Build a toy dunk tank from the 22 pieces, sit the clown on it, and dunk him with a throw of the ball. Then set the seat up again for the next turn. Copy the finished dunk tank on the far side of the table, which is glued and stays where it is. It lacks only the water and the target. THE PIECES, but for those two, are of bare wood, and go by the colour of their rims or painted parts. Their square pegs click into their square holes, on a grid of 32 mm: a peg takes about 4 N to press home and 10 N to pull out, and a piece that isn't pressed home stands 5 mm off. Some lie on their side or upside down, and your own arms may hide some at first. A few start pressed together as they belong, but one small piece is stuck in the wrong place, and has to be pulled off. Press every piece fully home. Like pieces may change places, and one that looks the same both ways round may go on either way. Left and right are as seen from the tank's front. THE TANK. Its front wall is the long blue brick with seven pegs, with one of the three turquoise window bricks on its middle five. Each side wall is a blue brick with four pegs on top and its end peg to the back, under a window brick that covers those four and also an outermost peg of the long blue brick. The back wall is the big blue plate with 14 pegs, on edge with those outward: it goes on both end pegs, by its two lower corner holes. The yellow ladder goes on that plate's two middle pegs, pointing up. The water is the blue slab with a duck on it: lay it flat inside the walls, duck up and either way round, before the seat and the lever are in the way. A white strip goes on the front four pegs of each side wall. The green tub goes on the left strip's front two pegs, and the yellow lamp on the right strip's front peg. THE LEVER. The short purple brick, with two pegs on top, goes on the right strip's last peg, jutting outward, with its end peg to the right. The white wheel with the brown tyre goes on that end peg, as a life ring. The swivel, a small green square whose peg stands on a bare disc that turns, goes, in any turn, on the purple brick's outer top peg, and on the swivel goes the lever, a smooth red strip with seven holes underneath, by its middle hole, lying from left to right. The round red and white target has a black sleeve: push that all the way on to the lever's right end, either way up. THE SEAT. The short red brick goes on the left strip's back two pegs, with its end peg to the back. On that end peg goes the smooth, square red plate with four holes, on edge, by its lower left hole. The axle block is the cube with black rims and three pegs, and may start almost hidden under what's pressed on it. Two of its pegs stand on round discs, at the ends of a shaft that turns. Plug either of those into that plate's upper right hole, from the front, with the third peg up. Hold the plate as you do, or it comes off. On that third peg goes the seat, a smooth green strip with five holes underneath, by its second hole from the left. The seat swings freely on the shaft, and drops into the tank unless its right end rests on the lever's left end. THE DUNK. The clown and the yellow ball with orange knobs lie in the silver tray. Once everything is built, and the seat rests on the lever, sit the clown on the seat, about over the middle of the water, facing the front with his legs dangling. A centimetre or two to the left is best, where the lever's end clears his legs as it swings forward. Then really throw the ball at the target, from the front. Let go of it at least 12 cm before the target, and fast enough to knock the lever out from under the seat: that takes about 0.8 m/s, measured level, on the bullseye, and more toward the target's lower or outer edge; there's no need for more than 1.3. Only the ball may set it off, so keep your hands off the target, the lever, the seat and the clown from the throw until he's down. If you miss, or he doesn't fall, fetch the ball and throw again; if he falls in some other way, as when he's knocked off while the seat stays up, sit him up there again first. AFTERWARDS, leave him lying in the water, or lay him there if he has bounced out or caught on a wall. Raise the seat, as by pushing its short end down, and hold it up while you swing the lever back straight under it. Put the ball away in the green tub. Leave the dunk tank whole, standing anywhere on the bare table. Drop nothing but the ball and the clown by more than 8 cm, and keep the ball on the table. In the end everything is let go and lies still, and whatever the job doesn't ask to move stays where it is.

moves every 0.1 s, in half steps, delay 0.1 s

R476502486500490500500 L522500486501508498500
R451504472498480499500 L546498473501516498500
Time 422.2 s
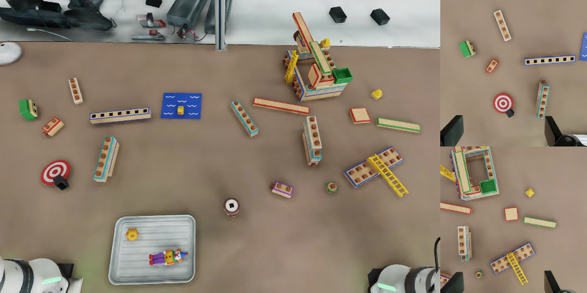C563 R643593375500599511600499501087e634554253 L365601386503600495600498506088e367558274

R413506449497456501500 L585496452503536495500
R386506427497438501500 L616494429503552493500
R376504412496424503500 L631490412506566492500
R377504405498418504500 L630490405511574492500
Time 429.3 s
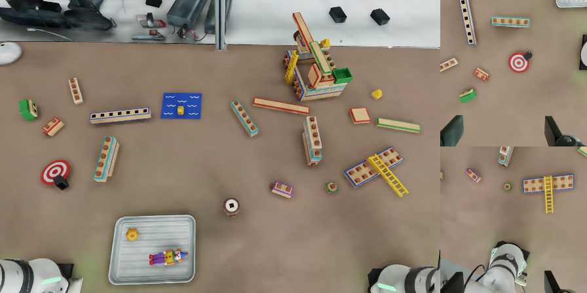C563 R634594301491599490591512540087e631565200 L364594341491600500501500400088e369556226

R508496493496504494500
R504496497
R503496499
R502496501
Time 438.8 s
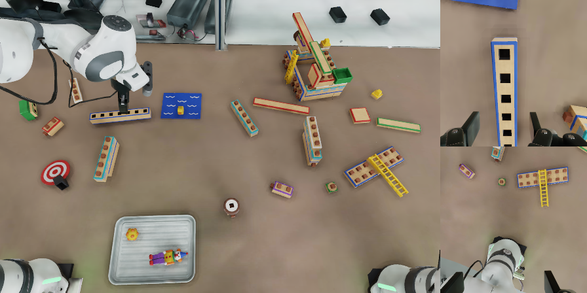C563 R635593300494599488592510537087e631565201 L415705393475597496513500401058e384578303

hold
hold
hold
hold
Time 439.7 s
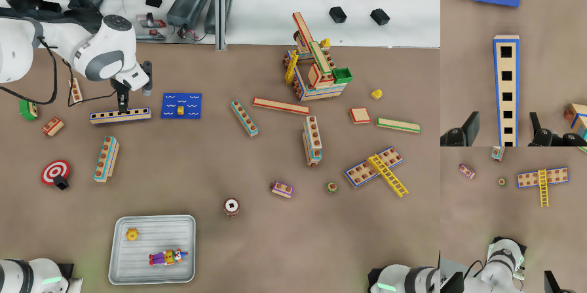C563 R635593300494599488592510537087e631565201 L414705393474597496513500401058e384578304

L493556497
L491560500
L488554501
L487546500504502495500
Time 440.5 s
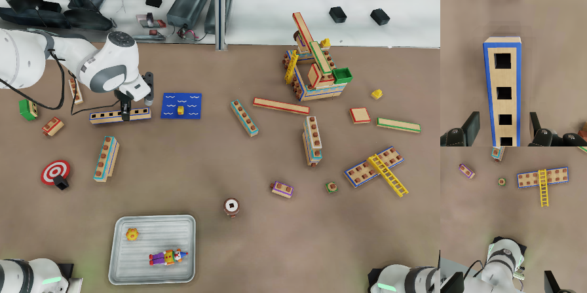C563 R635593300494599488592510537087e631565200 L413718393475597496513500401058e384584308

L489520495
L489520495
L489522495
L490516493
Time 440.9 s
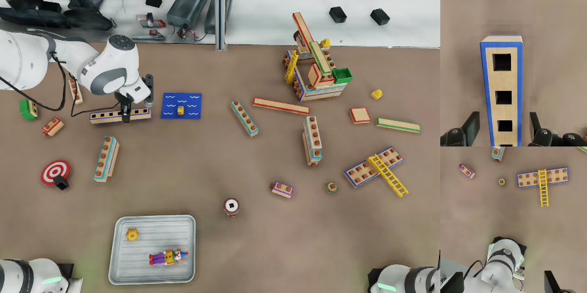C563 R635593300494599488592510537087e631565200 L412721393475597496513500401058e384585309

L492512494
L494506495
L494502495
L494502495
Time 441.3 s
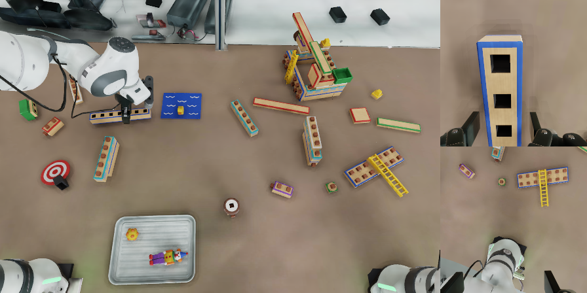C563 R635593300494599488592510537087e631565200 L412722393475597496513500401058e384586310

L494502495
L494502495
L494502495
L493502492
L493498492
L495494493
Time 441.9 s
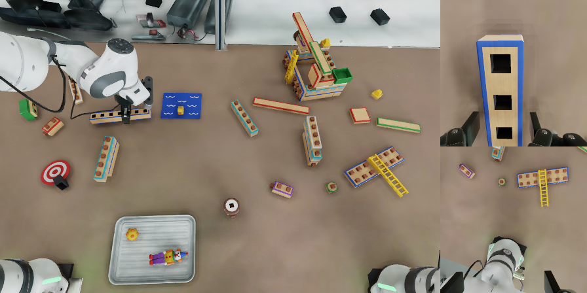C563 R635593300494599488592510537087e631565200 L412724393476597497513500401058e384586310

L498492495
L498490495
L498490495
L496490494499500502500
L496488494497500505500
L496488494
L496488494
L498488495
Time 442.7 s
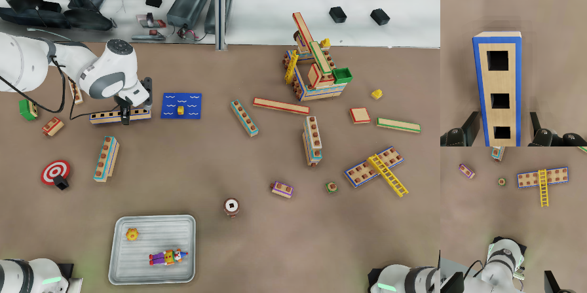C563 R635593300494599488592510537087e631565200 L411724392476597497513500401058e384586310

L498488495
L501488498
L501488498
L501488498
L503488499
L503488499
L503488499
L501488498
L501488498
L502488501
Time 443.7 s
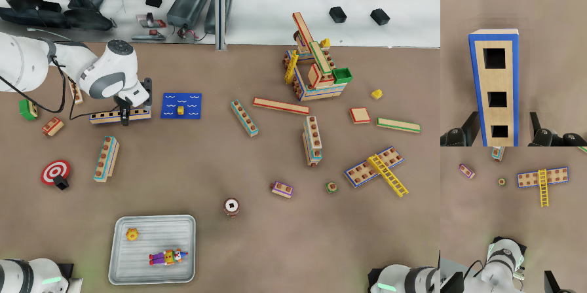C563 R635593300494599488592510537087e631565200 L411724392475597496513499401058e384586310

L502488501
L502488501
L501488503
L501484503
L501482503
L501482503
L501484503
L501486503
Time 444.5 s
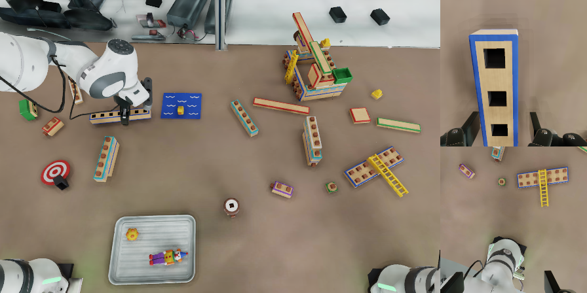C563 R635593300494599488592510537087e631565200 L411723392474597496513500401058e384585310

L502488501
L502490501
L502494501
hold
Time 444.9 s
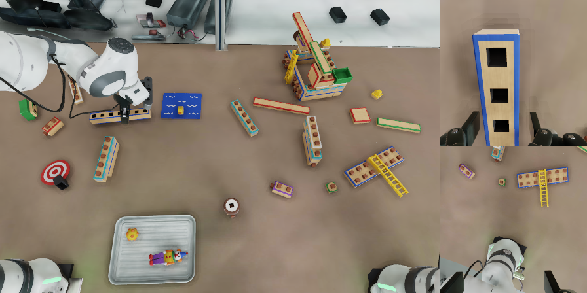C563 R635593300494599488592510537087e631565200 L411722392474596496513500401058e384585310

hold
hold
L500498500502498501460
L500498500502498501460
L500498500502500501460
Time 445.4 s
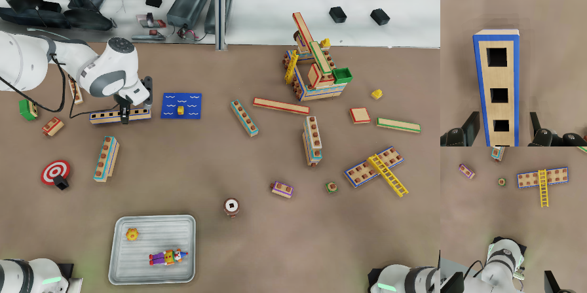C563 R635593300494599488592510537087e631565200 L411722392474596496513500401051e384585309

L498498499500500500460
L498498499500500500468
L497498501500500500468
L497498501500500500468
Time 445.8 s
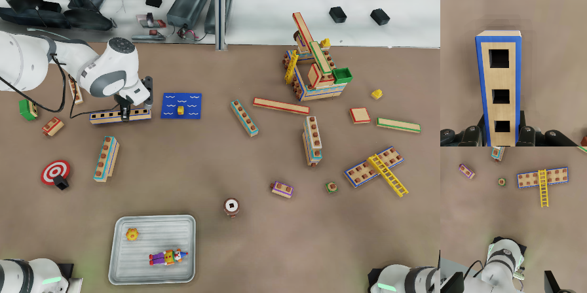C563 R635593300494599488592510537087e631565200 L411722392474596496513500401033e384585309

hold
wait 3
R481514513500498504464
R461528526499496511464
R425554546497490525466 L500472500
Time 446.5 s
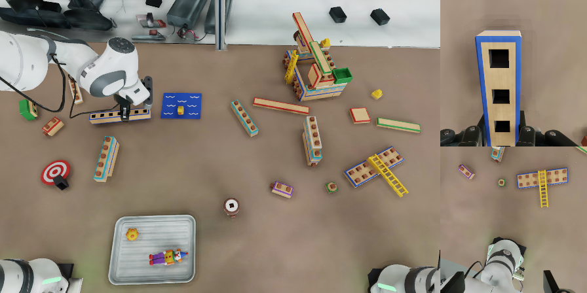C563 R635594301494599489592510538077e631565201 L411722392474596496513500401033e384585309

R396572563493486537482 L501448498
R377586576489482550500 L530416492500498496490
R368592585487478558500 L561396483499496488490
R364592588488476567500 L606396469496492476490
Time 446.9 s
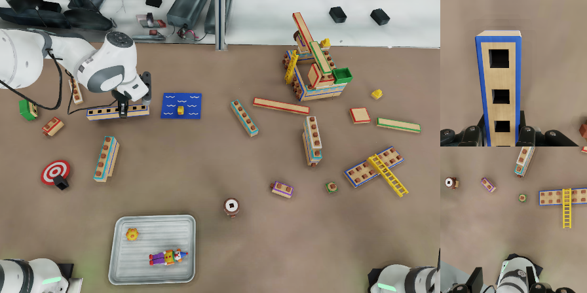C563 R621604309478597488586525544051e632563204 L411715393473596497514501401033e384582307

R366590589487474574500 L634404460496488467490
R365588586491474578500 L648416456493486459490
R365586586494476581500 L650424457491482454490
R364586588498478583500 L649428458489478448490
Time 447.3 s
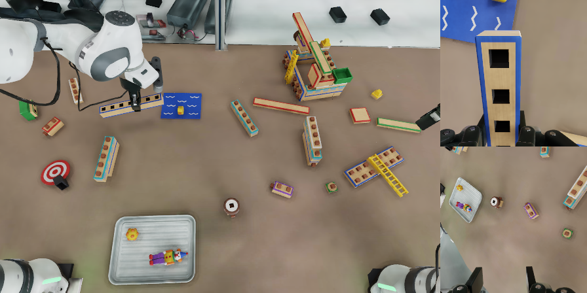C563 R604617320450585482568551553051e636558215 L428701390485599497519499402033e384576301

R364584588499480584500 L645426466489476444490
R365586591502484583500 L647424471489474439490
R365588595505486582500 L645422475487474438490
R368592599506490580500 L645422475487474438490
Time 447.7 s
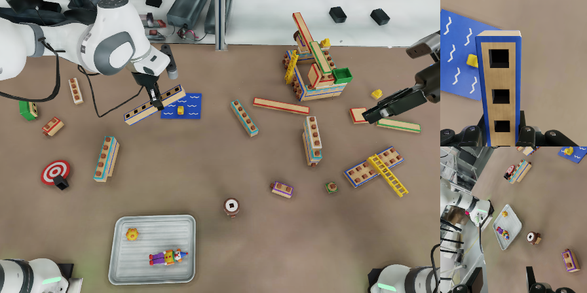C563 R582631333418552476529574561051e638554239 L455688382515598490531486406033e383573298

R367594600507492577500 L645420475486474438490
R369592601507494572500 L645418475486476438490
R369590606509496569500 L644418474484476437490
R373586603509496560500 L643420476483476439490
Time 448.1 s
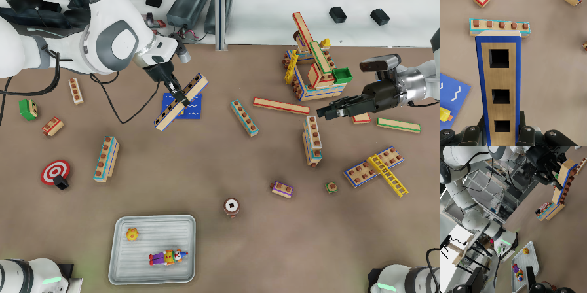C563 R564645345404518477498574567051e631558268 L478675377545588486536468412033e382572297

R376584596508496553500 L642424477482476440490
R389566578505496540500 L645426481480478444490
R399550562503496530500 L646428486480480446490
R419522539501496521500 L639430492481482451490
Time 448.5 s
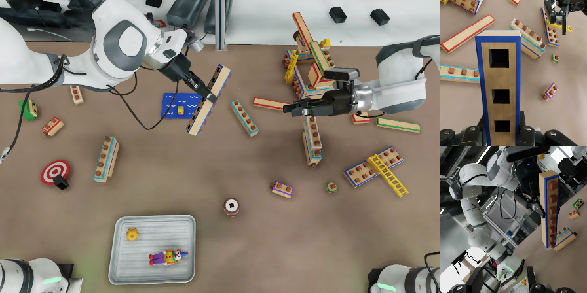C563 R547658357403496478481568570051e623571293 L500663370568571485534450420033e382572297

R434500522498498513500 L634428502482484454490
R457488510498498508500 L616432512486486460490
R472486507 L602438518490488466490
R481490507 L580452523492490472490
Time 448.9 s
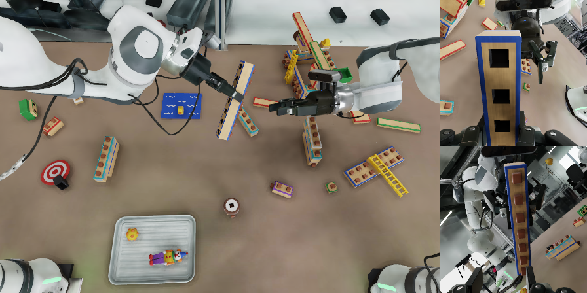C563 R540661359403491477476566571051e620577299 L517655365579559483529440426033e383575300

R484492506 L563462526493490477490
R484494506 L542472529495490482490
R486496502 L526480533496490485490
R488498501 L518482531497492488490
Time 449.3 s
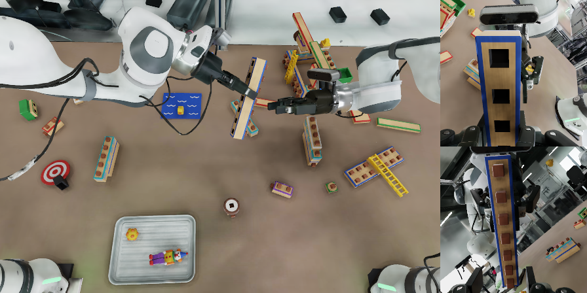C563 R539660360403490477476566571051e620577299 L526651364583553483526436428033e385577302

R492500503 L516484532497492488490
R494500504 L515484529497492488490
R496500505 L515486529497492488490
R496500503 L515486529497492488490
R496500503 L515486529497492488490
R496500503 L515486529497492488490
R496502503 L515486529497492488490
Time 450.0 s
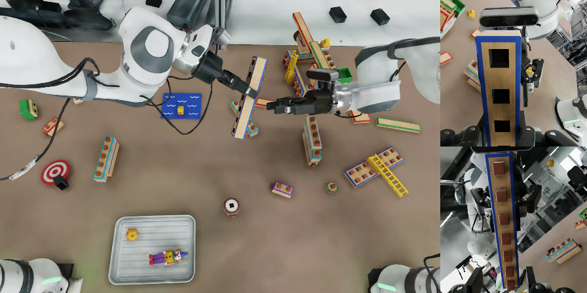C563 R538659360403490477476566571051e619577299 L526650364584552484526436428032e386578303

R496502503 L513488524498494490490
R496502503 L507492517499498493490
R496504503 L502494510
R496504503 L498494504
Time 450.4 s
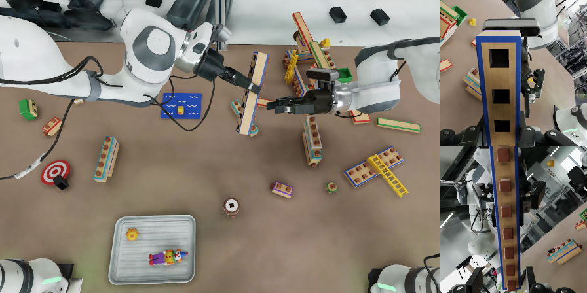C563 R538659360403489477476566571051e619577299 L528649367586549485525434429032e386580305

R496504503 L497494501
R496504503 L496494498
R496504503 L496496498
R498504504 L496496498
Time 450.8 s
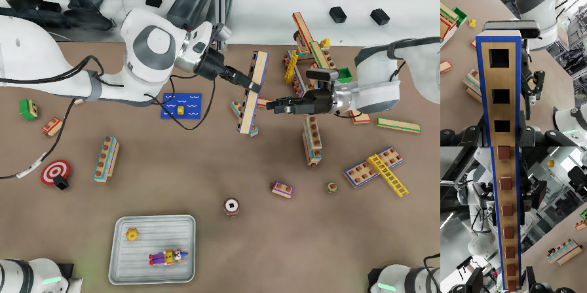C563 R538659360403489477475566571051e619577299 L528649368586548485525434430032e386580305

R499504502 L496496498
L496496498
L496496498
L496496500
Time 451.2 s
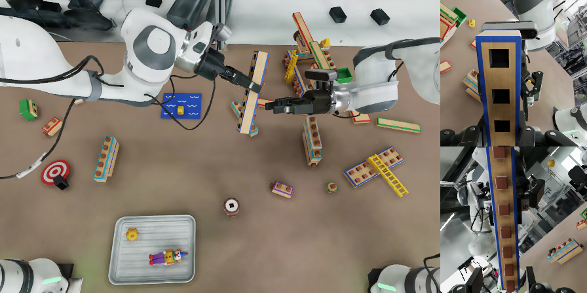C563 R537660360403489476475567570051e619578300 L528649368586548485525434429032e386580305

L496498500
L496500500
L496500498
L496500498
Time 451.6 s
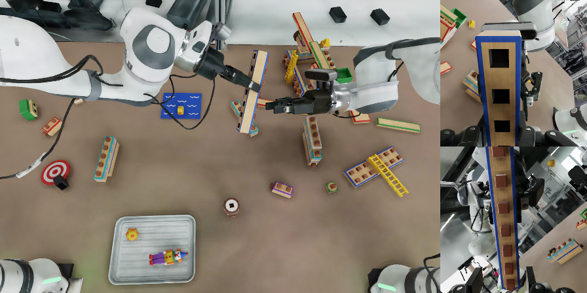C563 R537660360403489476475567570051e619578300 L528648368587548486525434429032e386580305

L497500496
R470494497502500501500 L497500496
R450490494503500504500 L497500496
R446492492 L497502496
R443496488 L496502498
R450500494 L496502498
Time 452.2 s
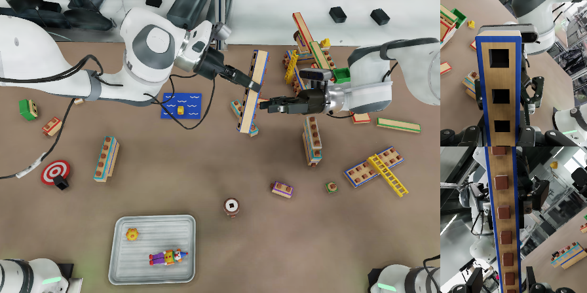C563 R533658360404487476473566570051e617578299 L528648368587548486525434429032e386580305

R456500494 L497502496
R461500497 L497502496
R470502499 L497502496
R474502499 L497502496
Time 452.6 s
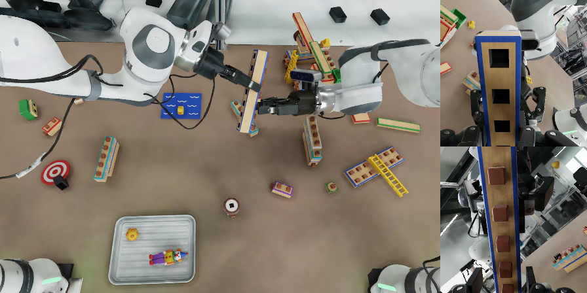C563 R525657358404486475472566570051e614578299 L528648368587548486525434429032e386580305

R479502499 L497502496
R479500499 L497502496
R477500498 L497502496
R477500498 L497502496
